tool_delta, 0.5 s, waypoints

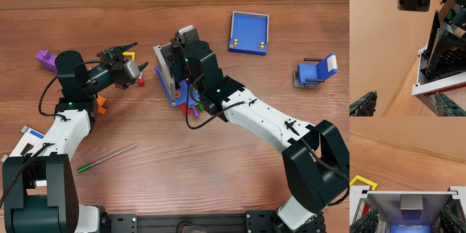R 12 711 437, -36 47 81, 91 0 41, 52. L -90 664 396, 78 13 62, 44 60 -67, 49. Camera 899, 0 95 33, 100 0 0

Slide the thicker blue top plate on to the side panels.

R510502472499502501501 L500500500500500500501
